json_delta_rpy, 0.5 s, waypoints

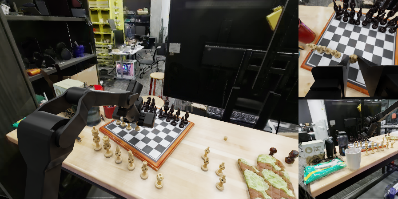R 509 27 94, 57 4 -82, 8 -100 0, 17. Camera 13 -218 524, 82 31 -48, 38 -93 4

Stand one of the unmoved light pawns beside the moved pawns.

{"arm": {"position": {"x": 4.3, "y": -207.4, "z": -7.3}, "rotation": {"roll": 0.2, "pitch": -0.1, "yaw": -26.6}, "grip": 0.00}}
